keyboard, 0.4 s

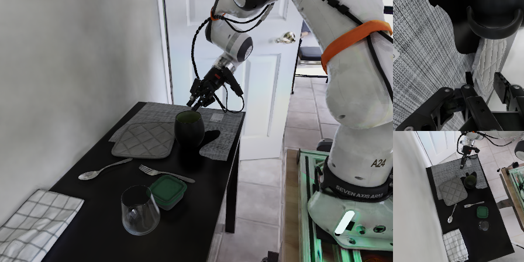R -36 478 915, -65 57 -50, -45 -82 -35, 29. Camera 551, -2 54 84, 100 4 0

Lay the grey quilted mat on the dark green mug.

> r1
